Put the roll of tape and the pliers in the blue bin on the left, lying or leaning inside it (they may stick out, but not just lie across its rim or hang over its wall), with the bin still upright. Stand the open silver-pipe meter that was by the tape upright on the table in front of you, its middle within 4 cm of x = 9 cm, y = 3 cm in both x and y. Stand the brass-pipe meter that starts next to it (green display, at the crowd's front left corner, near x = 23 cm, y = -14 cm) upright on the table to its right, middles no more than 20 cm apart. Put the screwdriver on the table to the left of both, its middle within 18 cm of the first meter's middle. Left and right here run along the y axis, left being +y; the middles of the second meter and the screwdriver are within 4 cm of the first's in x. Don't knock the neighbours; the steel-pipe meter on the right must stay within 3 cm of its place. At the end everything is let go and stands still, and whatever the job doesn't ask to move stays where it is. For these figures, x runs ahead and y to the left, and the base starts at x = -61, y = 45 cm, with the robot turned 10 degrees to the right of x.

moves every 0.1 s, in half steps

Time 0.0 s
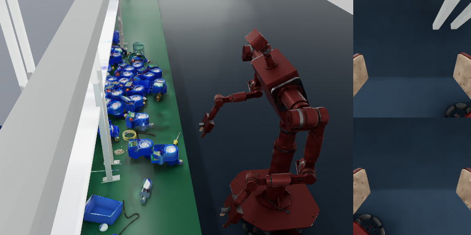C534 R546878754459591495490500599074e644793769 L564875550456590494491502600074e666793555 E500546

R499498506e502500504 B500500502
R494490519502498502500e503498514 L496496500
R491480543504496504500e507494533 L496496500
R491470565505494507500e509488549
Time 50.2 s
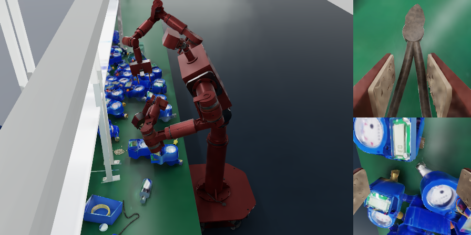C534 R444770762516599502402516490074e464670817 L439805678466588532568499573026e464744583 E500565

hold
hold
L501470488496496496490
L502438478493494491490
L501410468489492487490
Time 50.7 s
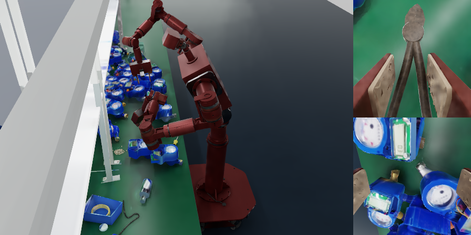C534 R444770762516599502402516490074e464670817 L440796674470591528565499576026e461738583 E500565

L502392458485488485490
L504406432487486487490
L504426408491486489490
L502462388495486492490
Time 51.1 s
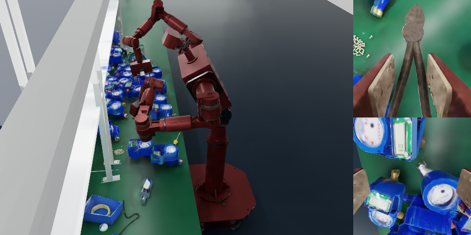C534 R444770762516599502402516490074e465670817 L441778659477596518558499581026e458726577 E500565

L500488378497484494490
L500498376496484496490
L500500376498486496490
L500502376498486494490
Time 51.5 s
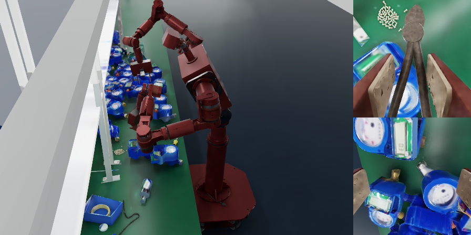C534 R444770762516599502402516491074e465670818 L441777632479597514549498587026e463727555 E500565

L502502376498486496490
L502500374498484496490
L502500374497484494490
L502500376496486496490
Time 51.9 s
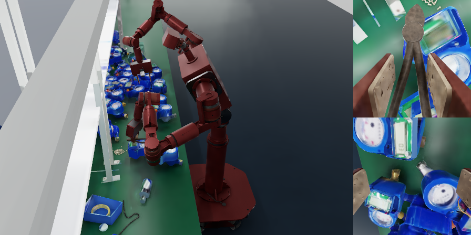C534 R444770762516599502402516491074e465670818 L441777605481598510539499592026e474729534 E500565

L502500376498486496490e571516420
L502502374498484494490e574516426
L504502376498484494490
L504500376498484496490
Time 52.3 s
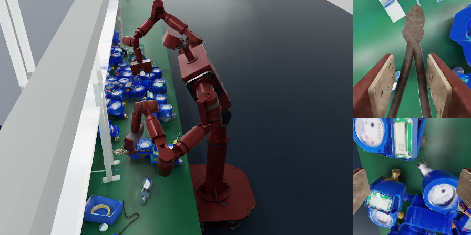C534 R444770762516599502402516491074e465670818 L442777578484598506529498596026e490730518 E500565

L502502374498484496490
L496504375498484494490
L490506377497484494490
L474514381498480502490
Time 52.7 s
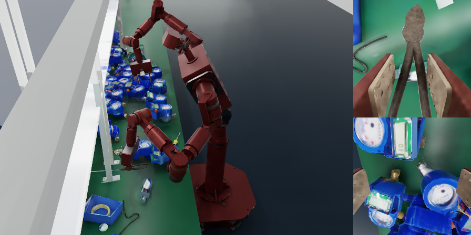C534 R444770762516599502402516490074e465670818 L440779551486599503517499599026e504729509 E500565

L459520386499474510490
L444526395499470518490
L432532404498466524490
L423538413498466526490
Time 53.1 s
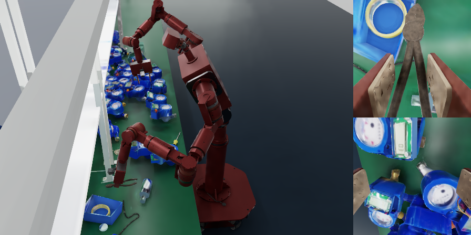C534 R444770762516599502402516490074e465670817 L426784529471596497493501600026e511730506 E500565

L416540419498468524490
L427534434498474520490
L440528449498478518490
L470516473499488508490
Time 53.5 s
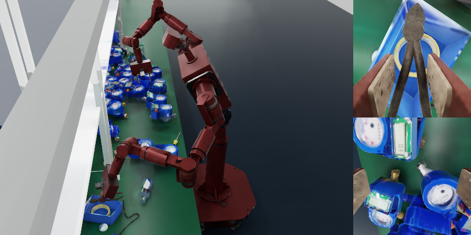C534 R444770762516599502402516490074e465670817 L412791515460591489473500596026e511733507 E500565

L495504494
hold
hold
hold
L486514497500502496490
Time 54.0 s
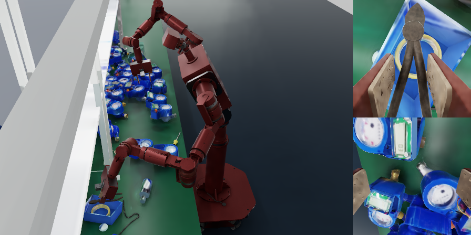C534 R444770762516599502402516490074e464670817 L412792514460591489473500596026e510734508 E500565

L470528494501502490490
L470534497503500486490
L476538498505500486490
L486540501505500486490
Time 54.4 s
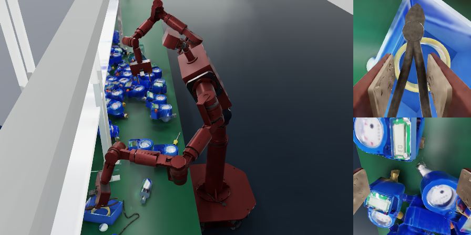C534 R444770762516599502402516490074e464670817 L407800512469595492473500596026e500735513 E500565

L492538501503500484490
L492536501503500486490
L494536503505500486490
L498520502503500492520
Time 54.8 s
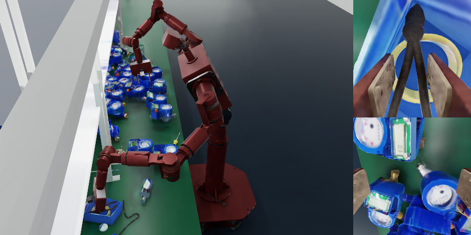C534 R444770762516599502402516490074e464670817 L406808513479598494473500596031e492736518 E500565

L498502502500500498520
L500500500500500500509
hold
hold
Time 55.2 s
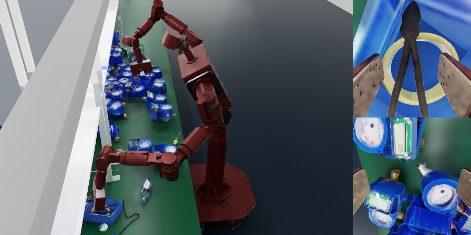C534 R444770762516599502402516490074e464670817 L405808513480598495474500597045e492735518 E500565

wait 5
L500468500497500510500
L502438500494500518500
L521422508495500518500
L539414519495502516500
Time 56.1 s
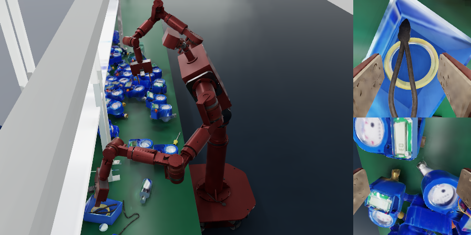C534 R444770762516599502402516491074e465670818 L407794517468595492475500597045e500733512 E500565

L569436538498504500500
L596460556503504482500
L601466563506506478500
L601466565506506478500
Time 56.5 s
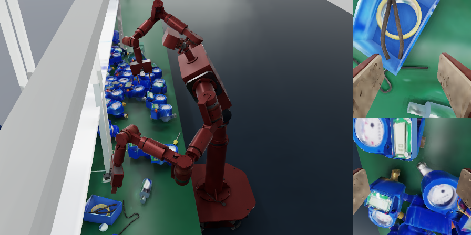C534 R444770762516599502402516490074e465670817 L427785529479598495478500598045e507730508 E500565

L594468572504506478500
L588470582504506478500
L571476592504518480500
L554480599503532484500
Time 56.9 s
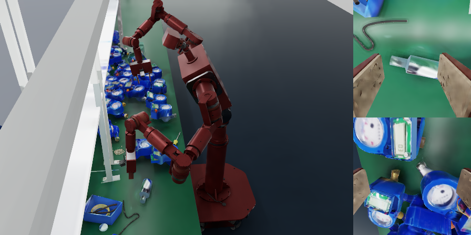C534 R444770762516599502402516490074e464670817 L445779547495600499488500599045e504729509 E500565

L535486605501548492500
L519490608498560498500
L502494615498564498500
L492498622500564498500
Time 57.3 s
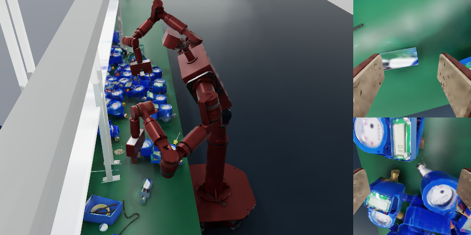C534 R444770762516599502402516490074e464670817 L449777571497600500532501595045e491729518 E500565

L495500622500564498500
L502502619498564498500
L512504613498562498500
L522504610498562498500
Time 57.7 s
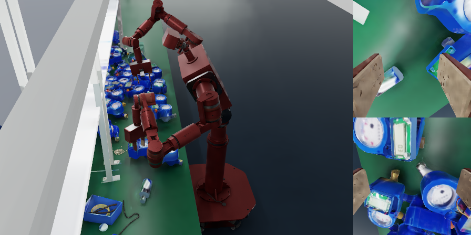C534 R444770762516599502402516490074e464670817 L450778596499600500573501568045e475729534 E500565

L541506608500558496500
L553508609500552496500e454518588
L567510602500546496500e462524591
L580512595501544494500
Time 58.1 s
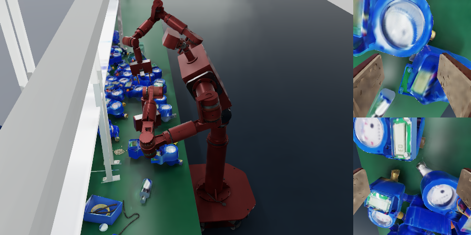C534 R444770762516599502402516490074e464670817 L463780619502600500594498535045e465732553 E500565

L589512588501544494500
L593512582502544496500
L593520580502546496500
L594526578501548494500
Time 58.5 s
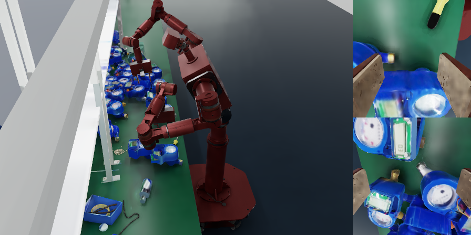C534 R444770762516599502402516490074e464670817 L483784637506600499600494501045e461735573 E500565

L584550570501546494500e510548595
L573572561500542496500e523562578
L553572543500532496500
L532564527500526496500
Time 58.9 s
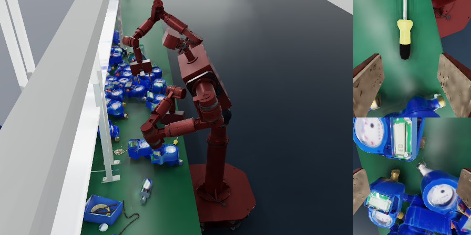C534 R444770762516599502402516490074e465670817 L497798648509600497596491472045e464745587 E500565

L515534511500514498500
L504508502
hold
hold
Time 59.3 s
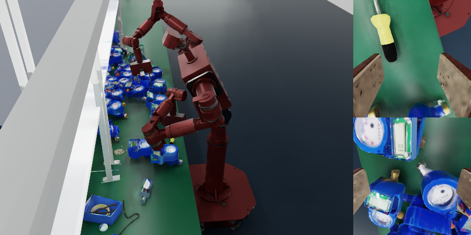C534 R444770762516599502402516490074e465670817 L498801649509600497595490469045e465747588 E500565

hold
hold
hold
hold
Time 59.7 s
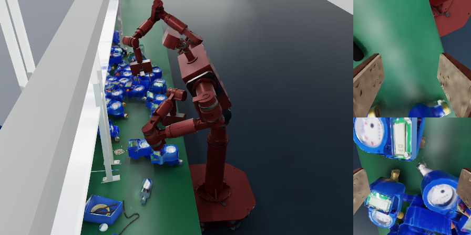C534 R444770762516599502402516490074e465670817 L498801649509600497595490469045e465747588 E500565

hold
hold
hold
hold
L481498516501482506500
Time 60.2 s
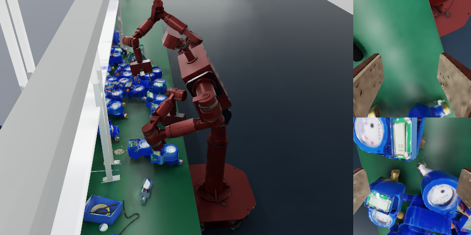C534 R444770762516599502402516490074e465670817 L497801650508600497596491472045e465747588 E500565

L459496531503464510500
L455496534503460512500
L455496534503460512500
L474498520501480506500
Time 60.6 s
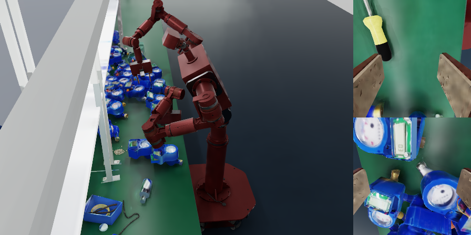C534 R444770762516599502402516490074e465670817 L488800657501600500600499499045e465746591 E500565

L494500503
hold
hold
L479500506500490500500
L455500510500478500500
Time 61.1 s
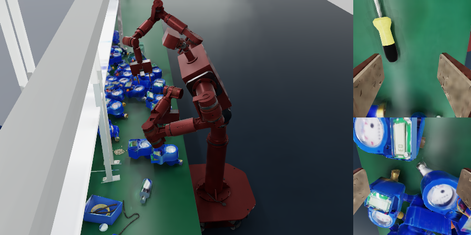C534 R444770762516599502402516490074e465670817 L484800657501600500600499505045e465745591 E500565

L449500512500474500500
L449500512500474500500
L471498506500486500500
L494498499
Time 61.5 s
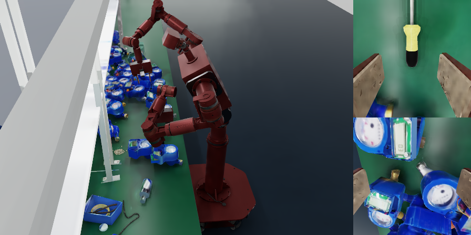C534 R444770762516599502402516490074e465670817 L476800659500600500598500519045e464745591 E500565

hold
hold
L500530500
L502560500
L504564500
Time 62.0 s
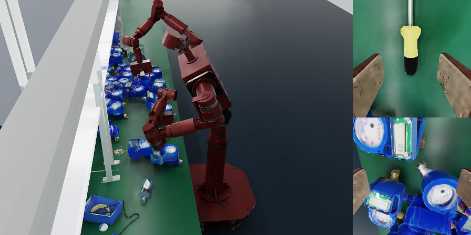C534 R444770762516599502402516490074e465670817 L477808660500600500598500519045e466748590 E500565

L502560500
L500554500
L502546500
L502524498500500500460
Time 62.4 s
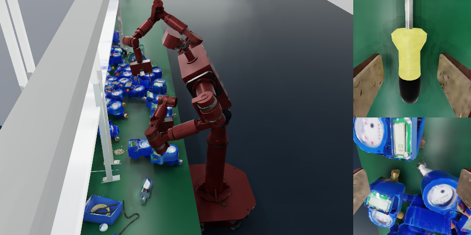C534 R444770762516599502402516490074e465670817 L477818660500600500598500519032e468753589 E500565

L500504498500500500460
L498500500500500500481
L500500500500500500480
L500500500500500500480
L500478500
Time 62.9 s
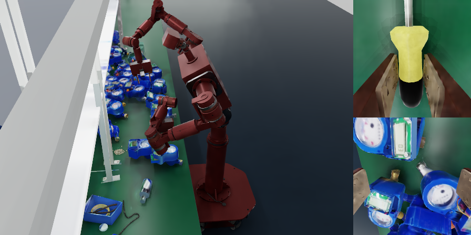C534 R444770762516599502402516490074e465670817 L477818659500600500598500519020e468753589 E500565

L500456500
L500472500
L500494500
hold
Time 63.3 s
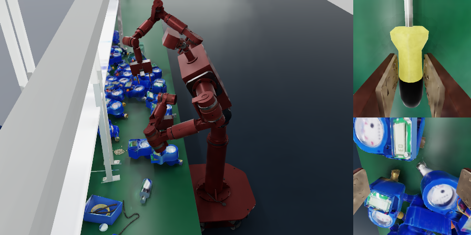C534 R444770762516599502402516490074e465670817 L476813659500600501598500519020e467751590 E500565

hold
L522500526
L544502552
L547506558
L545510556
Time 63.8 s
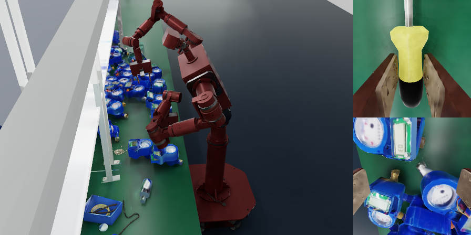C534 R444770762516599502402516490074e464670817 L485814669500600500598500519020e469752599 E500565

L527520532
L509528511
L502518502500500500520
L502504500500500500520
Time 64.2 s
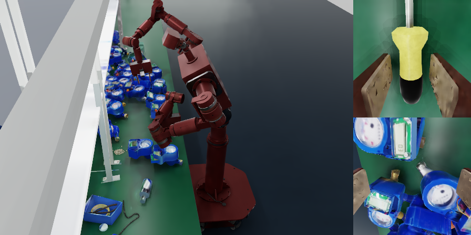C534 R444770762516599502402516490074e464670817 L488818672500600500598500519035e471754603 E500565

L500500500500500500509
hold
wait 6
L500478500
L500456500
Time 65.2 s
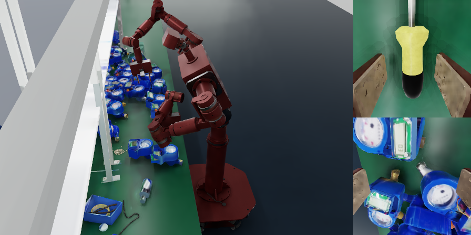C534 R444770762516599502402516490074e464670817 L487815672501600500598499519040e471752603 E500565

L492432495
L489412493
L475410486
L466414479
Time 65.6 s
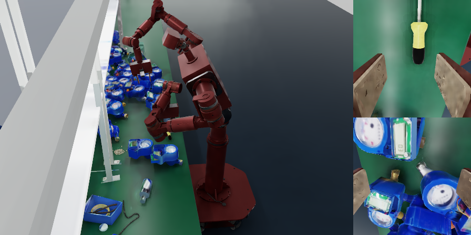C534 R444770762516599502402516490074e464670817 L484797670501600500598499519040e466744603 E500565

L471432481e471440485
L477448486e475442486
L485472493
L496494498
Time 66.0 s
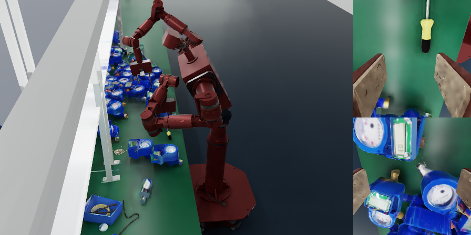C534 R444770762516599502402516490074e464670817 L480788668500600501598499519040e462735601 E500565

hold
hold
hold
hold
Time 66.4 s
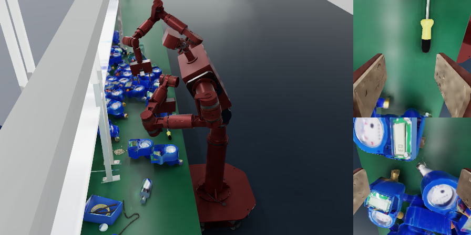C534 R444770762516599502402516490074e464670817 L480788668500600501598499519040e462735601 E500565

hold
hold
hold
hold
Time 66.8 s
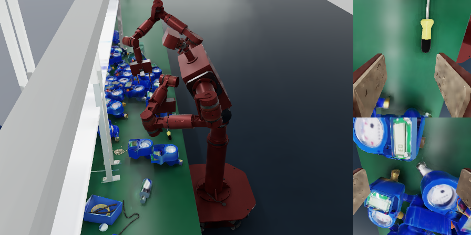C534 R444770762516599502402516490074e464670817 L480788668500600501598499519040e462735601 E500565

hold
hold
hold
hold
